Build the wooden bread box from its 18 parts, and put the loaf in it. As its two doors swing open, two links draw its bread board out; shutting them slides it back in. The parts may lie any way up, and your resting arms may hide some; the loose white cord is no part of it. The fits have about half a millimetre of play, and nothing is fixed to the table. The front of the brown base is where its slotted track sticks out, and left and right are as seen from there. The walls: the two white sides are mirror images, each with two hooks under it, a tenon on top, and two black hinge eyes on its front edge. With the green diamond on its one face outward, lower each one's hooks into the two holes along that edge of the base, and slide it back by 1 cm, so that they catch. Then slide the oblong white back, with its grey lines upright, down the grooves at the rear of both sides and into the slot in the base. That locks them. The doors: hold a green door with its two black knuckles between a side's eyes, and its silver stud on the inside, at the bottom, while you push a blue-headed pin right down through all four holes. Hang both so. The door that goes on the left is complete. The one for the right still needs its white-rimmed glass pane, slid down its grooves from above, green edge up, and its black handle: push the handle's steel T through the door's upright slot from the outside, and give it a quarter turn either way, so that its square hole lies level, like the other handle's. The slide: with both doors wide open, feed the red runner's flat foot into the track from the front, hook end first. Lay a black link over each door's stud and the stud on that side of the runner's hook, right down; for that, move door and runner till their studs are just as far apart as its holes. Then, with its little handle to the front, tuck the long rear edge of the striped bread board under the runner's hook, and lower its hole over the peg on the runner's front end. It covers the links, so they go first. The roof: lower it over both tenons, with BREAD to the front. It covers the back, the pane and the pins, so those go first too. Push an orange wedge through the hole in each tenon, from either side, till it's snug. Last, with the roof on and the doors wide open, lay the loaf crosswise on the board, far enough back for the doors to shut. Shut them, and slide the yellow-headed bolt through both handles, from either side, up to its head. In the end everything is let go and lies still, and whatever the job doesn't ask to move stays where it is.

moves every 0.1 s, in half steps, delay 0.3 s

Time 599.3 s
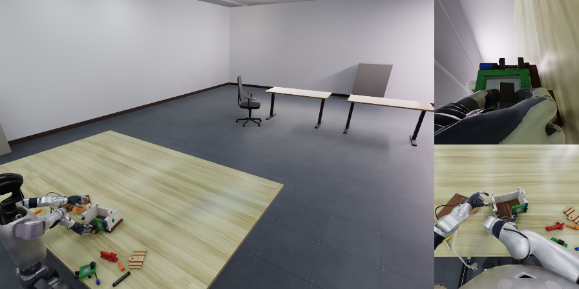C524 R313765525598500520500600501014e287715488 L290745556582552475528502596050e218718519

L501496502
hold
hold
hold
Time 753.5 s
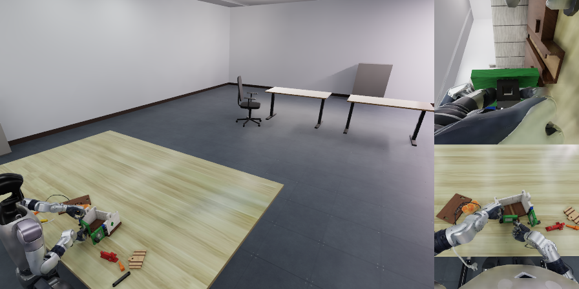C524 R306764517502502600498600498023e303742440 L296753532543584466571493571000e222716522

L472428534516490492540
L462416548526482488531
L457410556531480485510
L452412555534478483505
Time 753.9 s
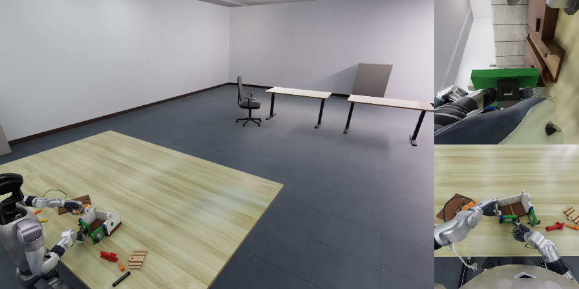C524 R306764517502502600498600498023e303742440 L292742536545585471568489573033e218710523

L447418551536478482500
L444432538536478482500
L441440533537478484500
L464458518526488486500
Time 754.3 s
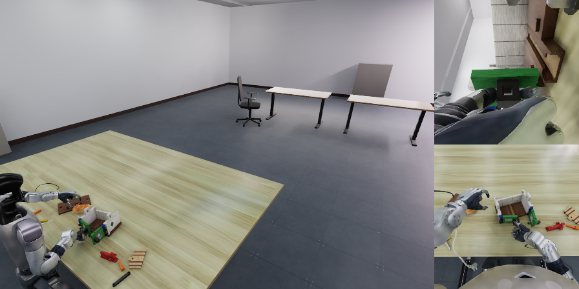C524 R306764517502502600498600498023e303742440 L283729546553585495556470577040e210702519

L458468513526488486500
L444476509530484483500
L454482506524486489500e484460472
L463476502528490484500e486488474
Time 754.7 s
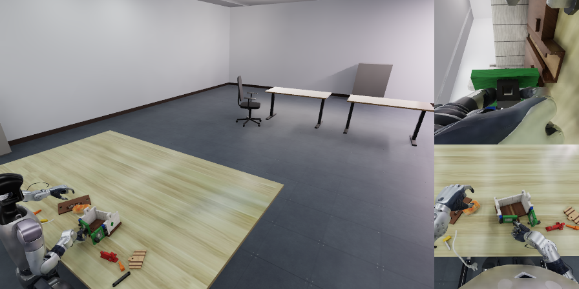C524 R306764517502502600498600498023e303742440 L274724550558581513545455577040e204695514

L457478504531488482500
L448490500531488489500
L462480503532492487500
L464494499523494495500
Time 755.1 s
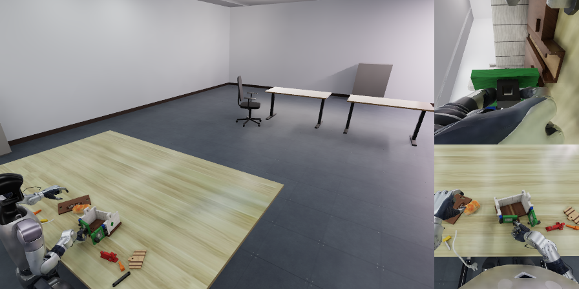C524 R306764517502502600498600498023e303742440 L261725550559575530533444576040e200690508

L467504497515494498500
L475506497513496499500
L479508497511496498500
L478514495504496500500
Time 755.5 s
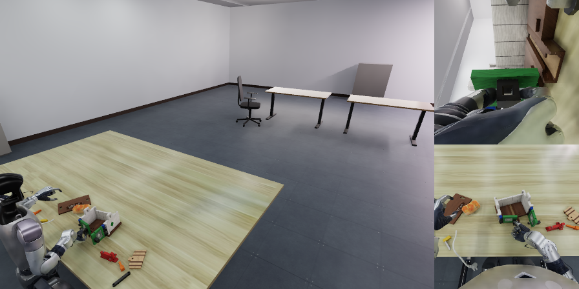C524 R306764517502502600498600498023e303742440 L256723550561567542526432569040e197692502

L478514495503496501500
L480512494503496501500
L481510496506496501500
L485510495
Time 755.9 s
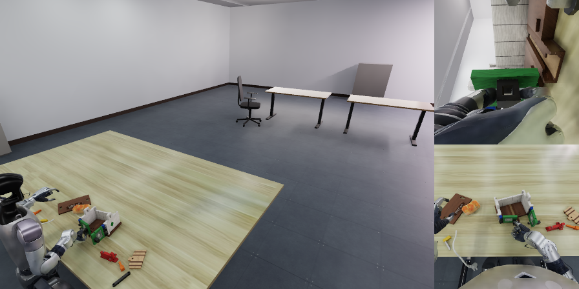C524 R306764517502502600498600498023e303742440 L252724550562562548522427565040e196693500

L491512496
L493510497
L493510497
L495508496
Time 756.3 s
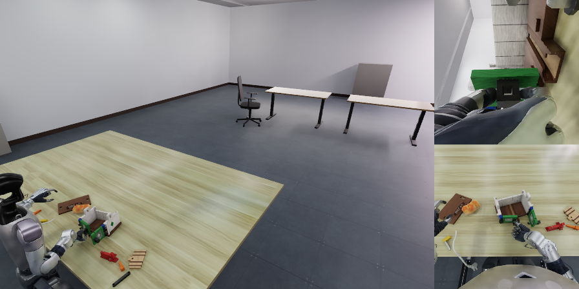C524 R306764517502502600498600498023e303742440 L250724550561560551521425563040e195693499

L496506498
L497504499
L497504499
L497504499
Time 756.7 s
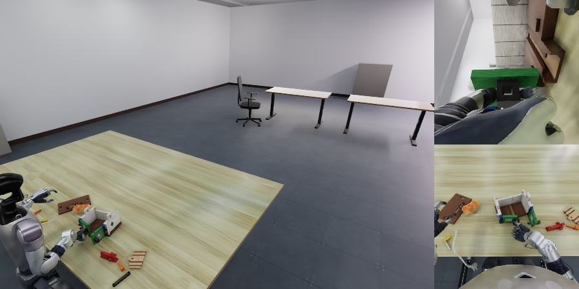C524 R306764517502502600498600498023e303742440 L250724550561561551521425563040e195693499

hold
hold
hold
R500500500500500500514
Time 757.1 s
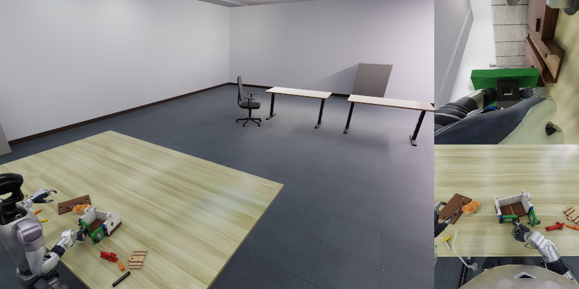C524 R306764517502502600498600498023e303742440 L249725549560561551522426563040e195693499

R500500500500500500514
R500500500500500500513
hold
hold
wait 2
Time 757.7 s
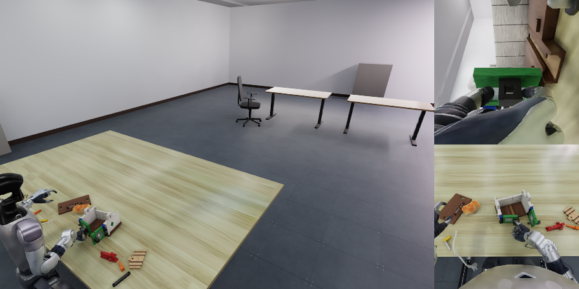C524 R306764518502502600498600498030e303742440 L249725549560561551522426564040e195693499

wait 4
R499500484 L526510488492502505489
R498500468 L551520477483502514489
R499498465 L557526473478502514495
R499492465 L551540468470500519500
R500490462 L553548464467500523500
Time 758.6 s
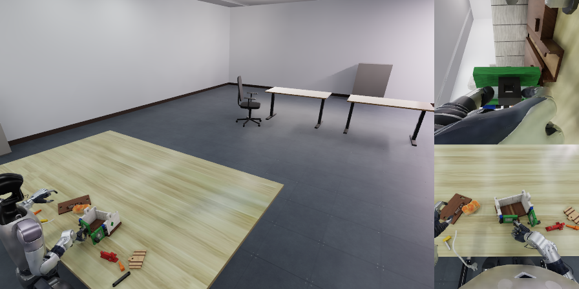C524 R306764516502503600497600497030e303742439 L252725549561562550523426564036e196695500

R500490467 L551538465474502522500
R504462481501498497512 L549540462475502523500
R506436491498498494512 L555530463476502522500
R505434497498498494508 L555512472485506517500
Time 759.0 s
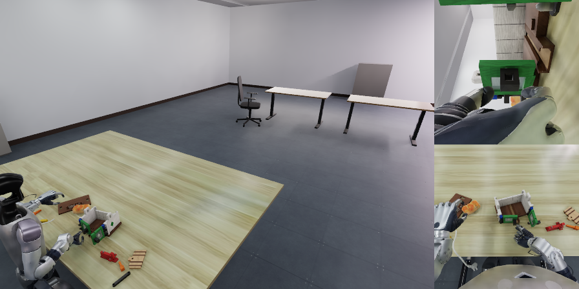C524 R305763509502503600497600497030e302741433 L265731544555575536531441575033e202706507

R514448496498494485500 L551524468480504520500
R524460497495492474500 L549538466475502523500
R524468497495492474500 L548530472480502517500e580538529
R527474497494492473500 L543538470477500520500e569544501
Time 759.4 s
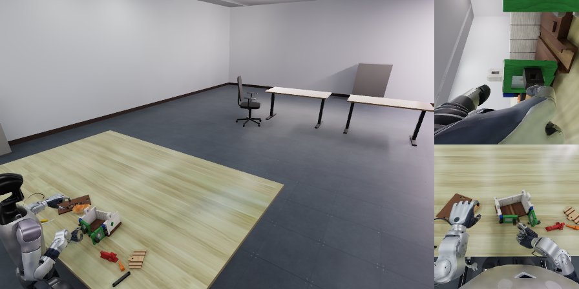C524 R306753508500503600502600497040e304741433 L275735539547585525539455580033e212720512

R528476496493490471500 L552532474477500520500
R527480497493492474500 L556514483486502516500
R526480495493492474500 L553518483485502517500e567530486
R530480495493492471500 L557522478481502519500e569530477
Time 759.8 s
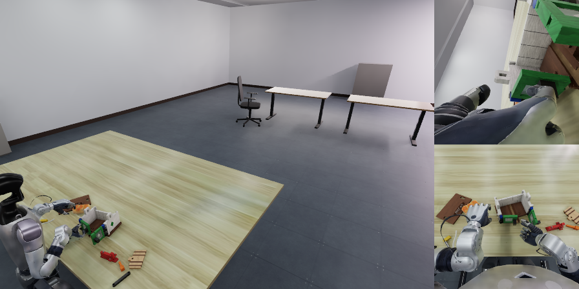C524 R310748508496505600517598496040e309740435 L284740533539592511544471585033e225726516

R528482496494492473500 L556516481484504515500
R528482496494492473500e578458500 L555518486485502517500
R527482497493492471500 L561522480480504517500
R525484498494494475500 L558522475479504516500
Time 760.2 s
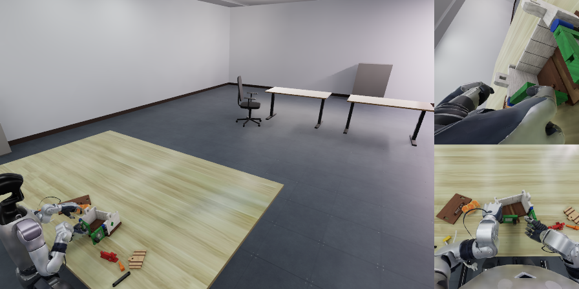C524 R315744508490510599537593494040e318737437 L296745528528596498549488586033e239732514

R525482498494494475500 L530514488489504512500
R533480496494492468500 L510504496496502505500
R539476494493490459500 L506496498
R537474495493490459500e544438503 L506494498
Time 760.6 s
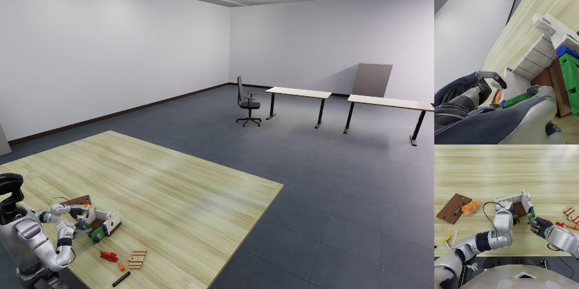C524 R319741508486516598552585493040e330729438 L304748525520597488550500587033e249732512

R542474495492490458500 L506494498
R541474493493490459500 L506492498
R540476491493488459500 L506494498
R540470491494488457500 L503496498
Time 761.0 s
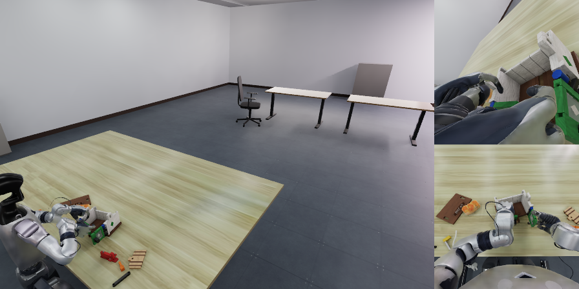C524 R325737506483524596572569495040e338719438 L304749526519597488550501587033e250732512

R541468493494488454500
R542466492496488453500
R544466491498490452500e510444486
R544464491498490452500e509444485
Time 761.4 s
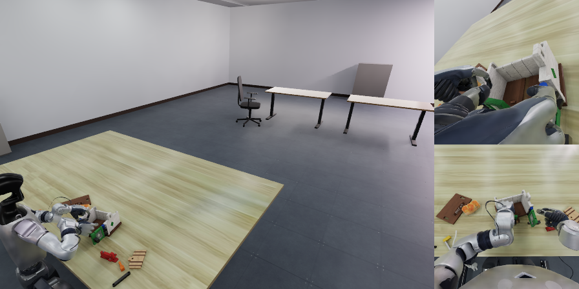C524 R329734505481533593584554498040e342712438 L304748526519597488551501586033e250732513

R540468489497488454500
R536472486495488456500
R539468487498488452500
R537464488498488452500
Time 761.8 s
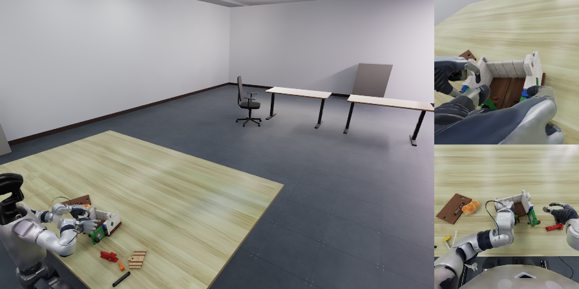C524 R334730502482541589595531505040e343703436 L305748526519597488551501586033e250732513

R539464487499488451500
R538462485499488451500
R537464484499486451500
R535460485498486449500
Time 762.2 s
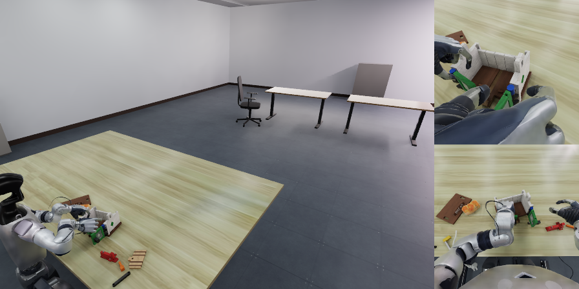C524 R339727498485551585599505514040e342695431 L305748525519597488551501586033e250732513

R534460486501486450500
R531462485501484450500
R530466483499484451500
R527464483499484451500
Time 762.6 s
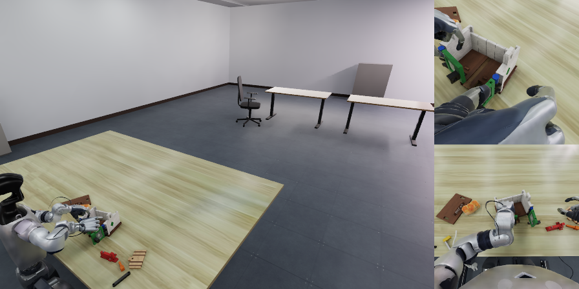C524 R344724494492557581596481523041e339687427 L305748525519597488551501586033e250732513

R527466483499484451500
R528470480497484450500
R528472477497482450500
R529474474495482448500
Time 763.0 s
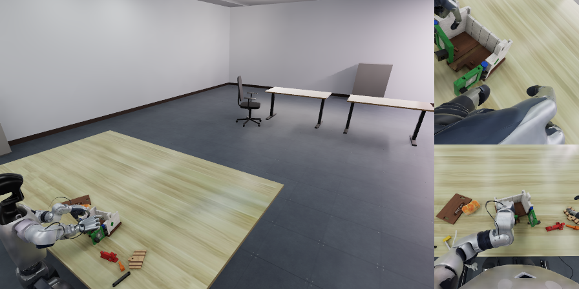C524 R347721490498561579587462531041e335679425 L305748525519597488551501586033e250732513

R529480474495482448500
R529484474494484449500
R523502480497488462500
R517514489497492473500e512528490
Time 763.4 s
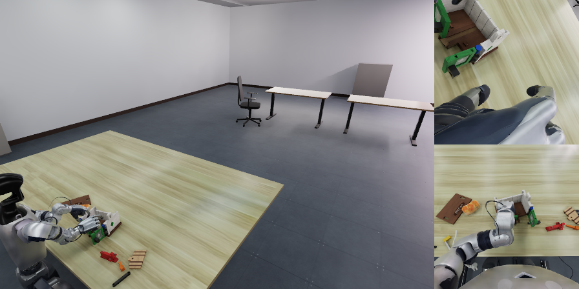C524 R351718485508563577570441541041e332673425 L305748525519597488551501586033e250732513

R514522496499496484500
R514518496498498485500
R513520491494500487500
R514510496498498485500
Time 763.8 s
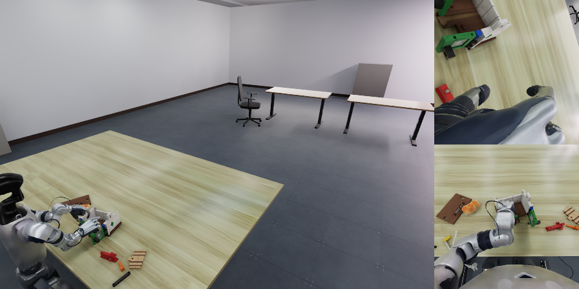C524 R352720483511562578560433544041e333675425 L305748525519597488551501586033e250732513

R512508497499498487500
R512508497499498487500
R512508497500500488500
R512502497500500488500
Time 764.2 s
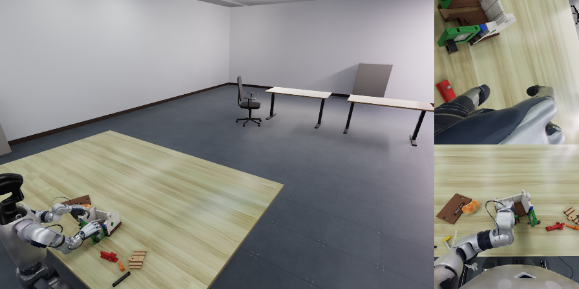C524 R353724482512563577558433546041e335679424 L305748525519597488551501586033e250732513

R513496499500500488500
R512492500501500490500
R512492500499500491500
R510490501499500491500
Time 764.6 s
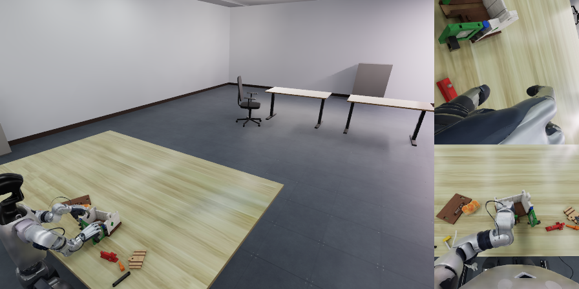C524 R353727482513563577557432546041e336682424 L305748525519597488551501586033e250732513

R511490498499500491500
R507492500500498493500
R506494501
R501496502
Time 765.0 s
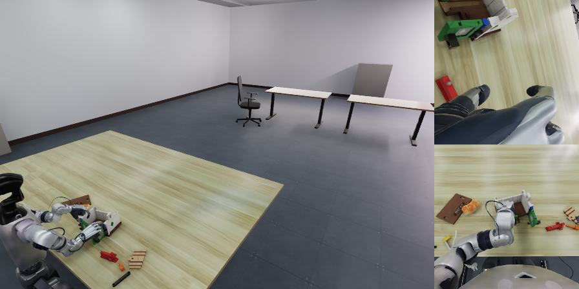C524 R354727482514563576556431546041e336682424 L305748525519597488551501586033e250732513

hold
hold
hold
L502514499
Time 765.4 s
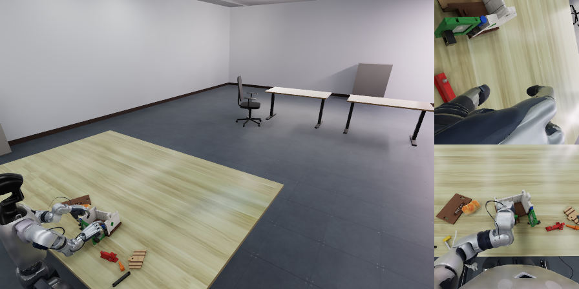C524 R354726482515563576554430547041e336681424 L305748525519597488551501586033e250732512

L504526500
L503532498499500503500
L501532497
L501526497
L501526497
L499520498
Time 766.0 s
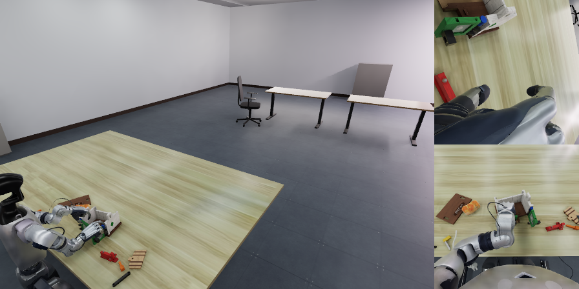C524 R354726482515563576554430547041e336681424 L306751525520597489551499586033e250733511

L499520498
L499520498
L500522496
L498516497
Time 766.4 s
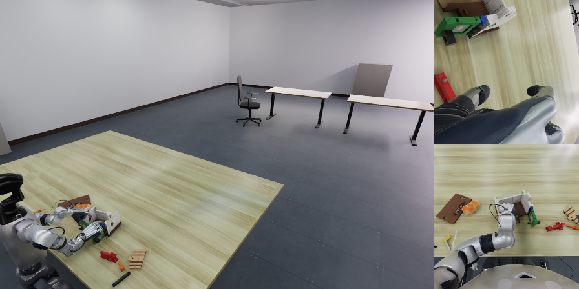C524 R354726482515563576554430547041e336681424 L306754525520597489551499586033e249734509

L499510498
L497508499
L497508499
L497506499
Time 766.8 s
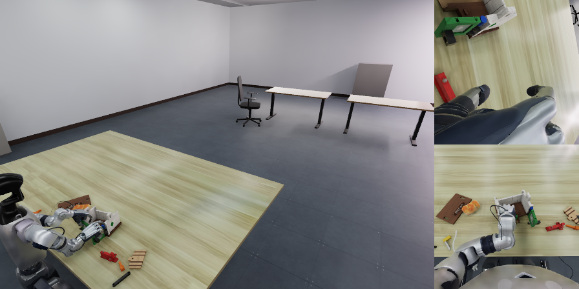C524 R354726482515563576554430547041e336681424 L306756525520597489551499586033e249734509

L496506498
L497506499
L497504499
hold
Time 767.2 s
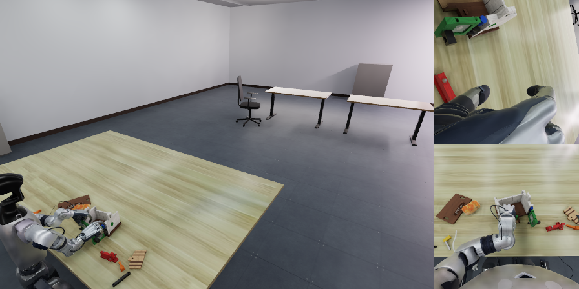C524 R354726482515563576554430547041e336681424 L306756525519597489551500586033e249734508

hold
hold
L500500500498498501468
L500500500498498501468
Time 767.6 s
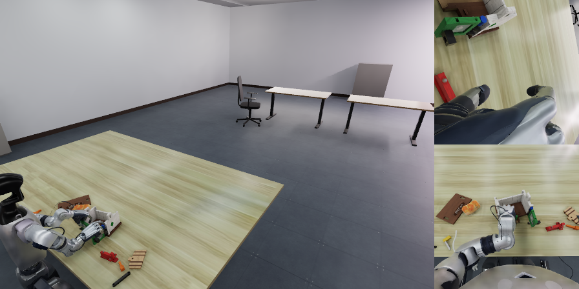C524 R354726482515563576554430547041e336681424 L306757525519597488551501586033e249735508

L500500500500498500492
L500498500500500500492
L500498500500500500492
hold
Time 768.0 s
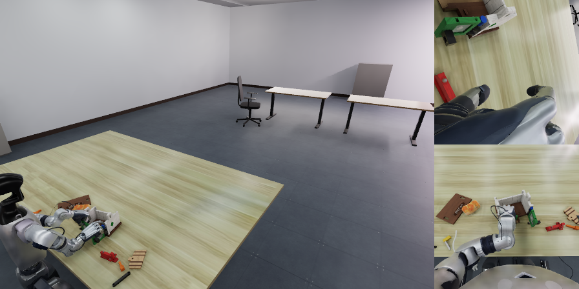C524 R354726482515563576554430547041e336681424 L306757525518598488551501586011e249734508

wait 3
L497500495500516500492
L494500487500532500492
L491500482500544500492
L490500480499546498492
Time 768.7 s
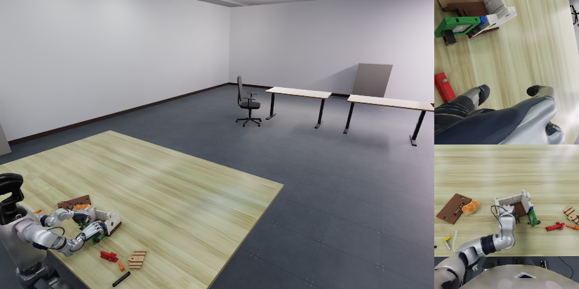C524 R354726482515563576554430547041e336681424 L306757525518598488551501586011e248734509

L488500481499548498492
L486500483497546499492
L486500483497546499492
L485498484497546499492
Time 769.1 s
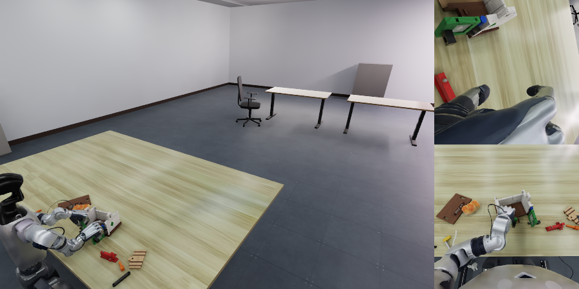C524 R354726482515563576554430547041e336681424 L304757522514598484570501571011e241733512

L485498484496548498492
L483498485496548498492
L484498486496546498492
L482498487494546499492
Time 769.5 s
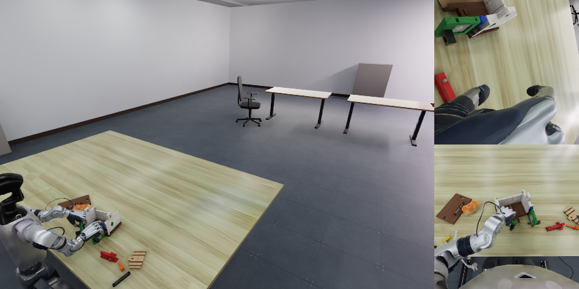C524 R354726482515563576554430547041e336681424 L300757519508598481589502546011e233729516

L482498490494546499492
L483498492494546499492
L484498494494542499492
L485498495494540499492
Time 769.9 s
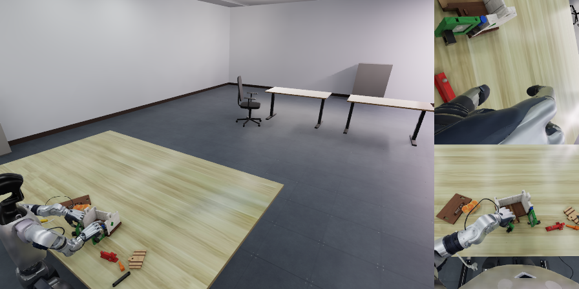C524 R354726482515563576554430547041e336681424 L297757518503598479598502520011e227724520

L486498497494530499492
L486498497494530499492
L486498497493530497492
L487498499494528499492
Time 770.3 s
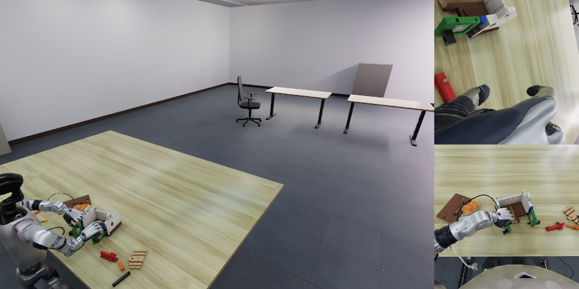C524 R354726482515563576554430547041e336681424 L294757518497598479600502499011e226719522

L492498498494516499492
L496498498494506499492
hold
hold
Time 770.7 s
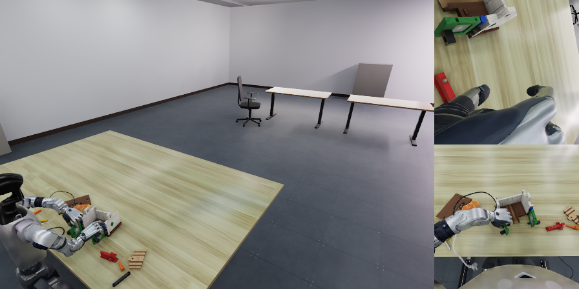C524 R354726482515563576554430547041e336681424 L292757518494598479598502481011e226716524

hold
hold
hold
hold
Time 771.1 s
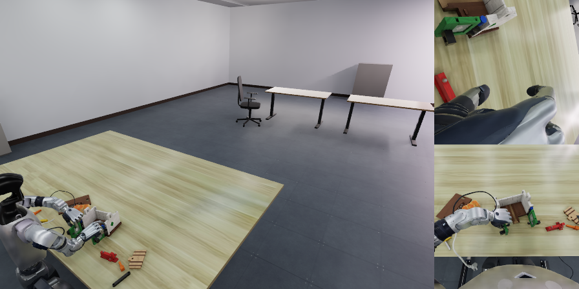C524 R354726482515563576554430547041e336681424 L292757518494598479598502480011e226716525

hold
hold
L501498497499500498519
L501500497499500498519
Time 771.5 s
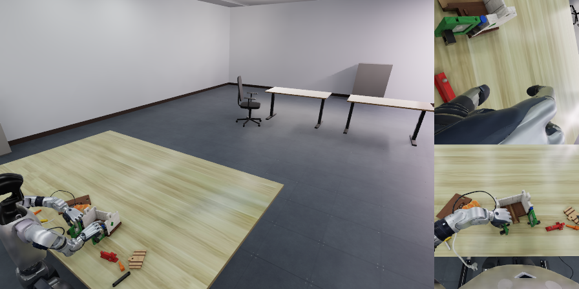C524 R354726482515563576554430547041e336681424 L292757518494597478598502480011e226716525

L502500499500500500513
L505496504
L504496507
L503496505
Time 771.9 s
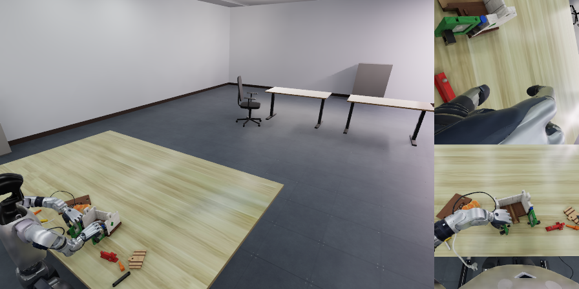C524 R354726482515563576554430547041e336681424 L291757517493597476598502480023e226716525

L500498504
hold
hold
hold
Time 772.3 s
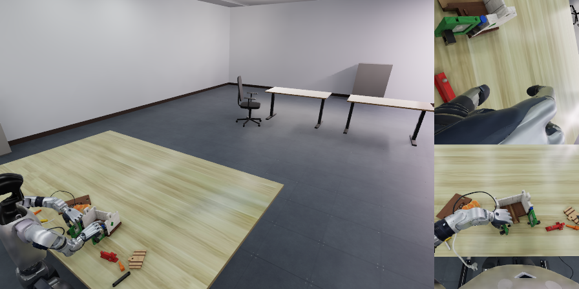C524 R354726482515563576554430547041e336681424 L292757517494597477598501480023e226716525

hold
L500480504
L502460506
L504444507
L505440504
L503462501
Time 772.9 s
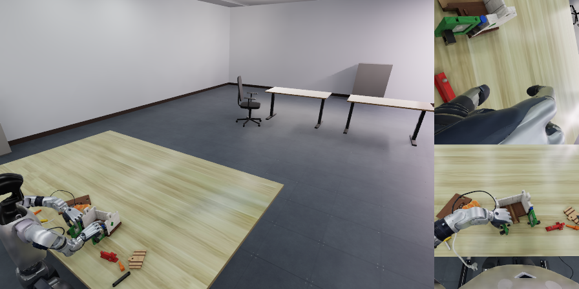C524 R354726482515563576554430547041e336681424 L291755518493597478598502480023e226715525

L502482499
L502496496
hold
hold
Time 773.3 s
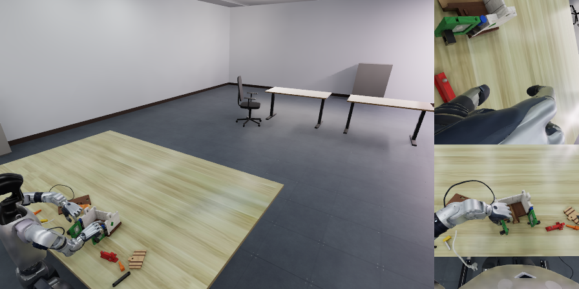C524 R354726482515563576554430547041e336681424 L292747519494597478598502480023e226711527

hold
hold
hold
hold
hold
